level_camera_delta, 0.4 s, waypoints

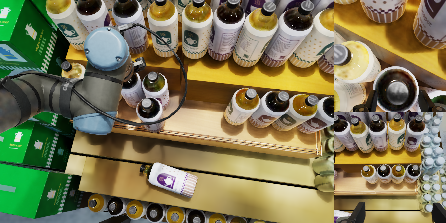R 331 249 60, 6 88 48, 99 2 -15, 88. L -172 626 336, -14 93 35, 93 0 37, 58. Camera 953, -6 95 32, 100 6 0

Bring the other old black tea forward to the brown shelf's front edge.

R500500500500500500501 L498515506500500500498
